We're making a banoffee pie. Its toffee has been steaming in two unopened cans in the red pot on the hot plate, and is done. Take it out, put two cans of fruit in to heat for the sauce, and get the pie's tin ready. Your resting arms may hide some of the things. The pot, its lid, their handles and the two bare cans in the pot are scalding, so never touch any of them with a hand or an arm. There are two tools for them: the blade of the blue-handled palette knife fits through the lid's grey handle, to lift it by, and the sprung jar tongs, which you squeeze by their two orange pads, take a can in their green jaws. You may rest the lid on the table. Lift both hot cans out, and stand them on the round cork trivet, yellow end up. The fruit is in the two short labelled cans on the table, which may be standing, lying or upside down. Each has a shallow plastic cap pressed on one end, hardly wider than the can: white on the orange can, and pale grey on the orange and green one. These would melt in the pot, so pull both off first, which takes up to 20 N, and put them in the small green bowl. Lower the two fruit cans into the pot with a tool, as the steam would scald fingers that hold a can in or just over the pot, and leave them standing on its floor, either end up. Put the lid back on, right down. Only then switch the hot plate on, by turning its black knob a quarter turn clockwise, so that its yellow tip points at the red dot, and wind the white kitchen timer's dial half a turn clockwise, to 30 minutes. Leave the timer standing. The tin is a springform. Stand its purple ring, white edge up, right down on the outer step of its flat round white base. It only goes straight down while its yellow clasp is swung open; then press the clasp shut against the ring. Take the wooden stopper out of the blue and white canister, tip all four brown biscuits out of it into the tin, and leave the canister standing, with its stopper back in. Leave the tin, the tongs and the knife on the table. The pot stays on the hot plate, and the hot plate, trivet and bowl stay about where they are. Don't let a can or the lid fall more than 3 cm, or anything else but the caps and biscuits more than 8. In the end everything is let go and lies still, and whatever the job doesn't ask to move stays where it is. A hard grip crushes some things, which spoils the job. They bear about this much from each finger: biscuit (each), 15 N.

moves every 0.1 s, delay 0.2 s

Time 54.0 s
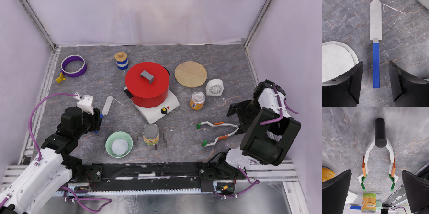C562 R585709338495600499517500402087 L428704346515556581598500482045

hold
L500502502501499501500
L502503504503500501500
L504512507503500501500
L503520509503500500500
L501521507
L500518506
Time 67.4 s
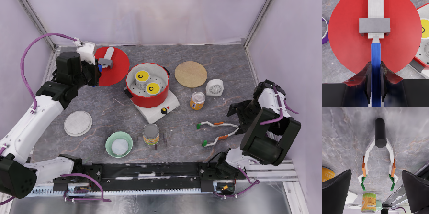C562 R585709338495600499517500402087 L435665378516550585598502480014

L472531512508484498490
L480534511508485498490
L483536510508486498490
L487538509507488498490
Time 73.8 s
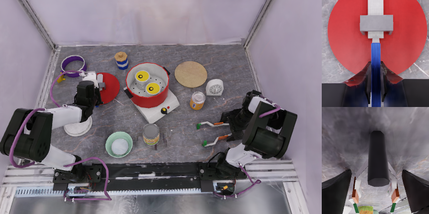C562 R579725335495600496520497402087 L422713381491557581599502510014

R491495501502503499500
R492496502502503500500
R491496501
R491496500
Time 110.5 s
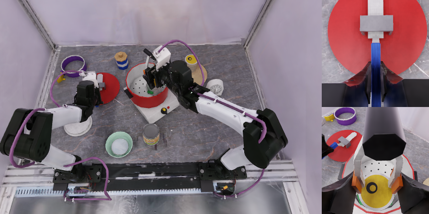C562 R490665379434522572574500567061 L422713381491557581599502510014

R499458503510501508490
R499471502507500506490
R499488502503500503490
R499503502
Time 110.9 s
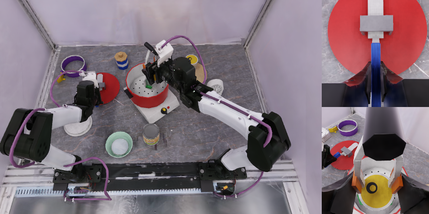C562 R490654380433512573574500567061 L422713381491557581599502510014

R499509501
R499510501
R499510501
R499510501
R499509501
R499509501
R499509501
R499508501
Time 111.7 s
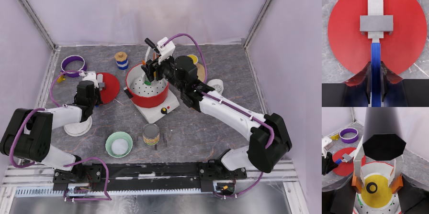C562 R490650380433508574574500567061 L422713381491557581599502510014

R500506500
R500504499
R501502499
R501502499
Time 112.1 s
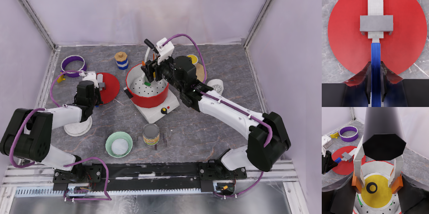C562 R489652380433509574574500567061 L422713381491557581599502510014

hold
hold
hold
hold
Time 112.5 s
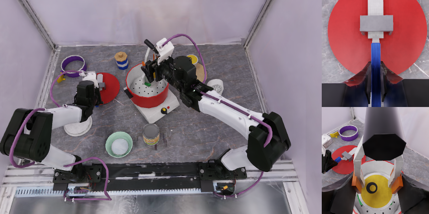C562 R489652380433510574574500567061 L422713381491557581599502510014

R512500506500505500490
R525500513500509500490
R543500524499515499490
R560500532499521499490
R569501535499525499490
R571499533500526500490
R568501531500525500490
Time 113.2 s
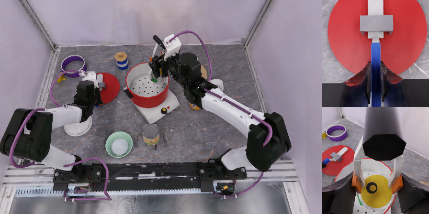C562 R499654388443512581582500558061 L422713381491557581599502510014

R567505530501525500490
R565511531501525500490
R564518534500524501490
R560528537500524501490
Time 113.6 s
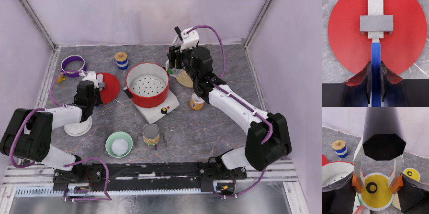C562 R519654398464512592593500536061 L422713381491557581599502510014

R557535538500523501490
R547537532500519500490
R537535525501516500490
R523526515503510501490
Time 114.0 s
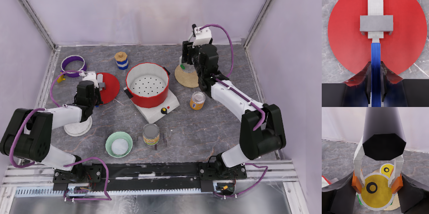C562 R536662409485515598599500515061 L422713381491557581599502510014

R513519508505506501490
R507523504506503502490
R506529503507503502490
R506540503505503501490
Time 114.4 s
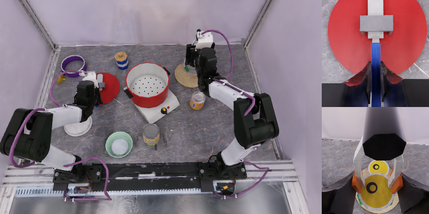C562 R541673414494516598600499507061 L422713381491557581599502510014

R506547501503503501490
R506542500503503500490
R506533500504503501490
R506519501505503501490
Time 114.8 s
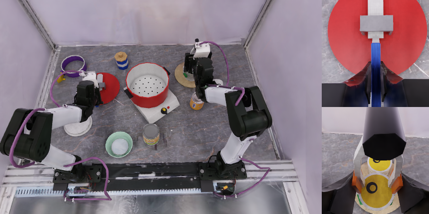C562 R542688414494517598600499506061 L422713381491557581599502510014

R505509501505502501490
R506503500505502501490
R505505499503502500490
R506507498
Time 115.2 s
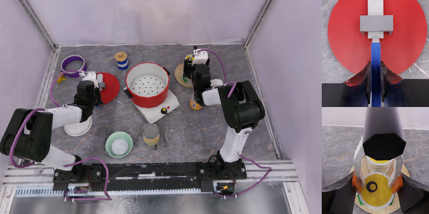C562 R542695414494516598600500506060 L422713381491557581599502510014

R506507498
R506506497
R506506497
R506506497
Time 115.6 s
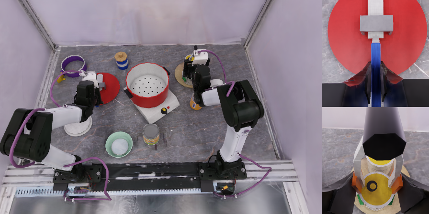C562 R542695415494514599600500506060 L422713381491557581599502510014

R506506497
R506506497
R505506498
R505506498
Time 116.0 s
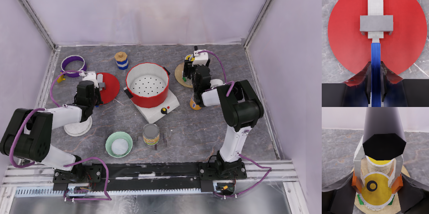C562 R542695415494513599600500506060 L422713381491557581599502510014

R504506499
R503506499
R502506499
R501506499
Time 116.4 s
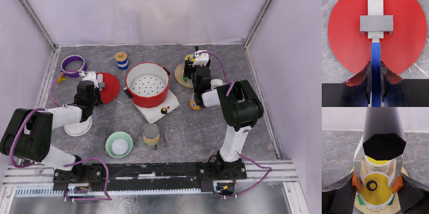C562 R543695414495512599600500505060 L422713381491557581599502510014

R501506499
R501506499
R501505499
R501505499
R501505499
R501505499
R501505499
R501505499
R501505499
R501504499
R501502499
R501502499498500499514
R501502499498500500506
R501502499498500500506
R497498500500499501495
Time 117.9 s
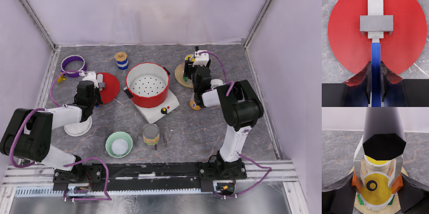C562 R543696414496513599600500504066 L422713381491557581599502510014

R494496500
R495496500
R495496500
R495496500
R495496500
R495496500
R495496500
R496497500
R497497500
R499497500
R499497500
R499497500
R499496500
R499496500
R500496500
R500496500
R500496500
R500497500
R500498500
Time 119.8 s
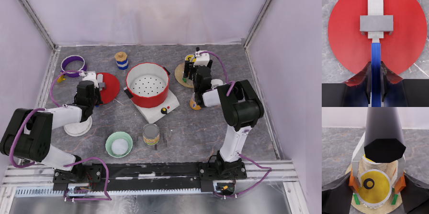C562 R544697414497515599600500503070 L422713381491557581599502510014

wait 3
R500496500499500499500
R500493499
R500485499498500499500
R500478500
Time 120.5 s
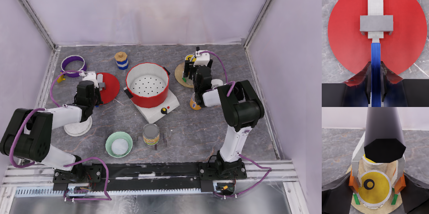C562 R544696414497514599600500503070 L422713381491557581599502510014

R500475501
R500473503
R500467504
R500463503497501499500
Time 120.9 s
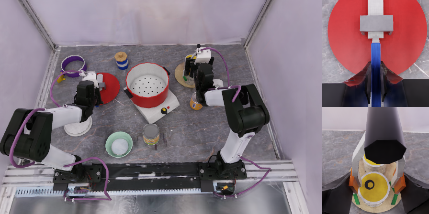C562 R544690413497515599600500503070 L422713381491557581599502510014

R500459504499501499500
R500456504500501500500
R500473503
R500491502
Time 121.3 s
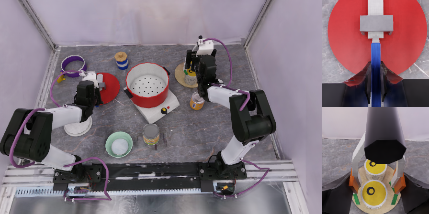C562 R544677414496513599600500504070 L422713381491557581599502510014

R501504502497501499500
R501507503497501499500
R500504503
R500503503
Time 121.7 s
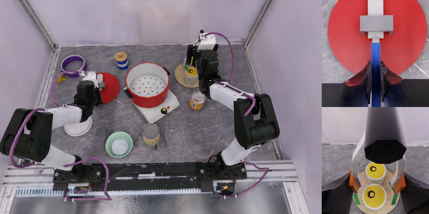C562 R544672414496513599600500504070 L422713381491557581599502510014

R500502504
R500501504
R500501504
R500504502
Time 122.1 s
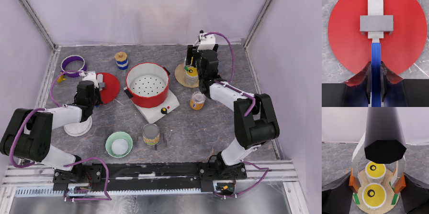C562 R544672414496514599600500504070 L422713381491557581599502510014

R501506501
R501505501
R501502500
hold
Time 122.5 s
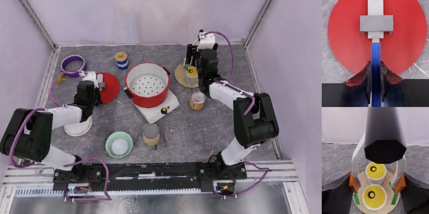C562 R544672415496514599600500504069 L422713381491557581599502510014

hold
hold
R500500487500498500500
R500500475500496500500
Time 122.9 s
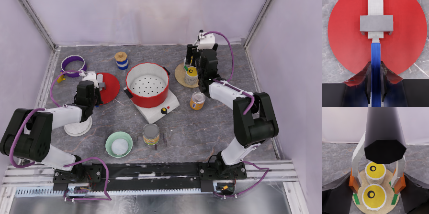C562 R544673415497514599600500503069 L422713381491557581599502510014

R501502454499493500500
R501499438500491500500
R500495430501489500500
R500497429500489500500
R498504430498488500500
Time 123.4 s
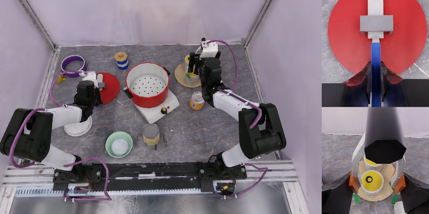C562 R546674402495516599600500506069 L422713381491557581599502510014

R498511430496488499500
R497513440496489499500
R497512450497491499500
R496515470496493498500
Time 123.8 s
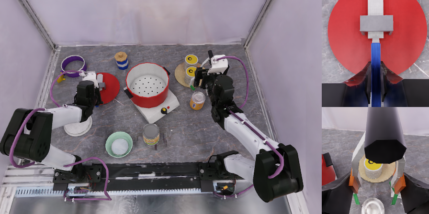C562 R549669382487511599599501513069 L422713381491557581599502510014

R495520483494494498500
R495522492493495498500
R495522494493496498500
R496519495495496498500
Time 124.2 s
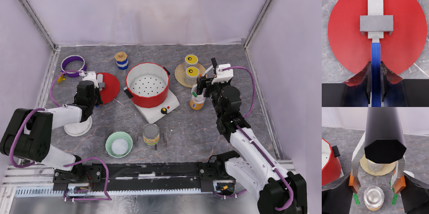C562 R549668373483509598599501516069 L422713381491557581599502510014

R496517496496497498500
R497515496496497498500
R498509498498498499500
R498503499
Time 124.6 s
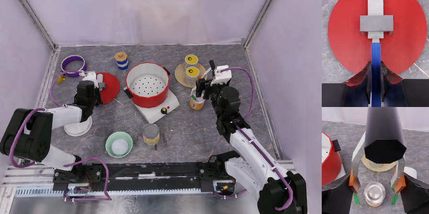C562 R549671372482513597598501518069 L422713381491557581599502510014

hold
hold
R501497501
R501497501
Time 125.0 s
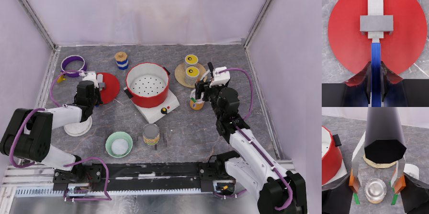C562 R548673372480515597598500520069 L422713381491557581599502510014

R500497501
R500497501
R501497501
R501497501
R500497501
R499499506503500500500
R499501511504500500500
R499510515504501500500
R499518517
R498519512
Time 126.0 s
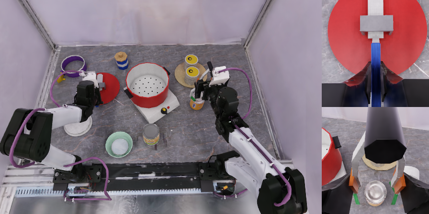C562 R547674374480514597598500520069 L422713381491557581599502510014

R500516508503500500500
R500510503505500501500
R501507502506500501500
R500511502505500501500
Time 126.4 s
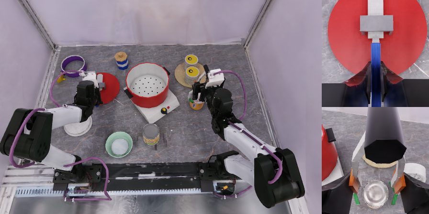C562 R547683377480516597598499520069 L422713381491557581599502510014

R500514502504500501500
R500514502504500501500
R500511502504500501500
R500506501504500501500
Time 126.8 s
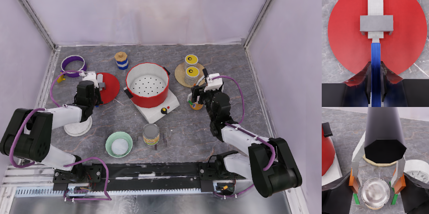C562 R547690377480515597598499520069 L422713381491557581599502510014

R500499502504500501500
R500498501504500501500
R500501501
R500506499500500500500
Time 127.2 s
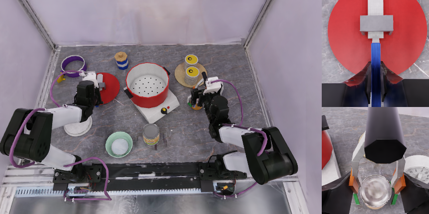C562 R547693377480514597598500520069 L422713381491557581599502510014

R501509499
R501507499
R501506499499500500500
R501505499
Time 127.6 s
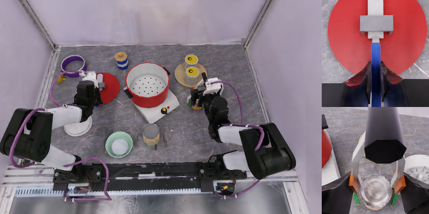C562 R547695377480513597598500520069 L422713381491557581599502510014

hold
hold
hold
R500499499500500500460
R500499499500500500460
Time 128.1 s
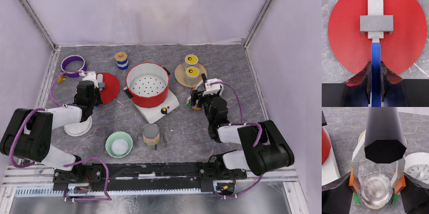C562 R547697377480514597598500520069 L422713381491557581599502510014

R500499499500500500460
R500499499500500500460
R500499499500500500460
R500499500500500500460
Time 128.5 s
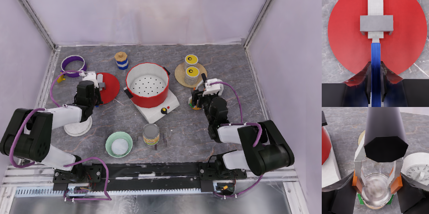C562 R547697377480515597598500520059 L422713381491557581599502510014

hold
hold
hold
hold
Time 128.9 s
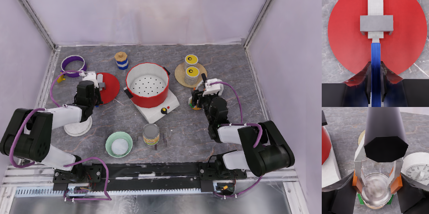C562 R547697377480515597598500520059 L422713381491557581599502510014

R500497499499500499490
R501495498496500499490
R501485498496500499490
R500474500496500499490
R499457504
R498442508
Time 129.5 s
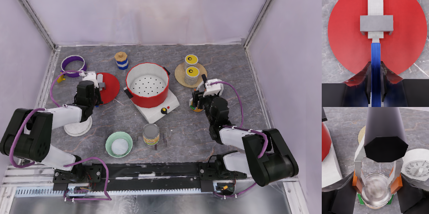C562 R548696374480519596598499521059 L422713381491557581599502510014

R498430509503500501490
R498426508
R499425506502501501490
R500424505
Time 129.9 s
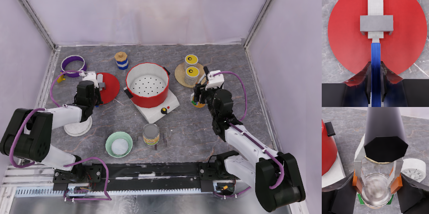C562 R547679375480519596598499521059 L422713381491557581599502510014

R500427505504501501490
R500431506505501502490
R501451505505501502490
R502468504504501502490
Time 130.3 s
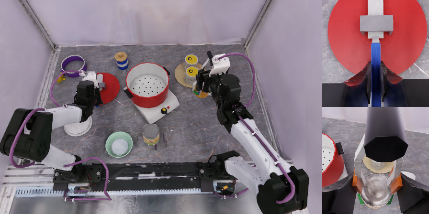C562 R546662376479519596598499521059 L422713381491557581599502510014

R502479504504501502490
R502482504504501502490
R501478505506501502490
R500476506507501502490
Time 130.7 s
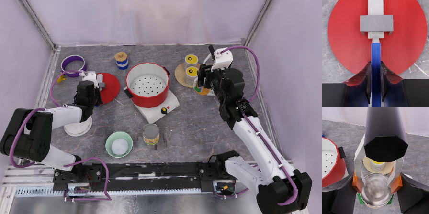C562 R546658376480520596598498521059 L422713381491557581599502510014

R500475506507501502490
R500477506507501502490
R500484505505501502490
R501493503503501501490
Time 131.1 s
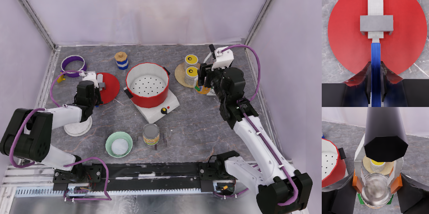C562 R546655376480518596598499521059 L422713381491557581599502510014

hold
R500502501
hold
hold
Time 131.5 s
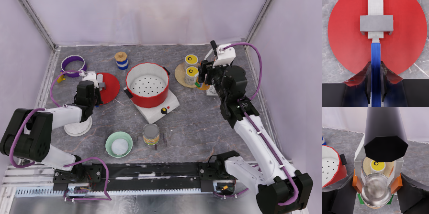C562 R546651377480514597598499521059 L422713381491557581599502510014

R500502500
R500502499
R500502499
R500502499
R500502499
R500502499
R490501504500499500490
R480500509501498500490
R462500515501495501490
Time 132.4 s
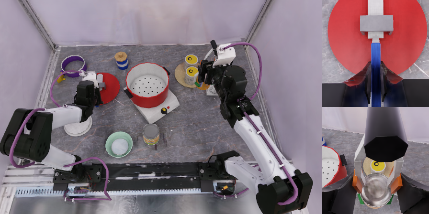C562 R546651378480514597598499521059 L422713381491557581599502510014

R447497519501493501490
R441491522502492502490
R441485523504492502490
R443482523505493503490
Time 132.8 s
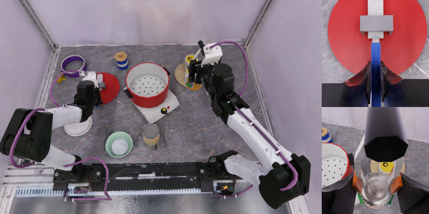C562 R534656381474518595596499527059 L422713381491557581599502510014

R443484523505493502490
R442487522504493502490
R441488522503492502490
R441489521502492502490
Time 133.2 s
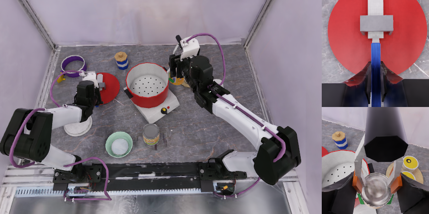C562 R515655387464517592593499536059 L422713381491557581599502510014

R441489521502492502490
R440489521502492502490
R440490520502492502490
R448490517502493502490
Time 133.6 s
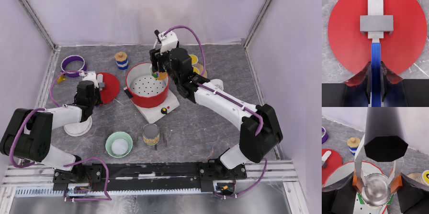C562 R496655394456517588589499545059 L422713381491557581599502510014

R455490514502493502490
R473490507502495501490
R485490503502497501490
R494491498
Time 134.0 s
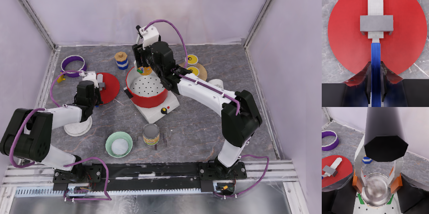C562 R480655400450516585586500550059 L422713381491557581599502510014

R495491497
R495491497
R495491497
R495492498
R496493498
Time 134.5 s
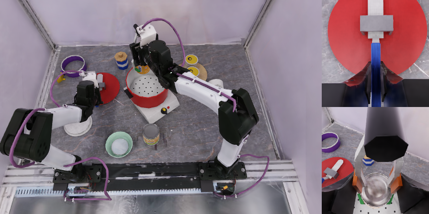C562 R479655401450515585586500551059 L422713381491557581599502510014

R498497499
hold
R501502499
R501502499
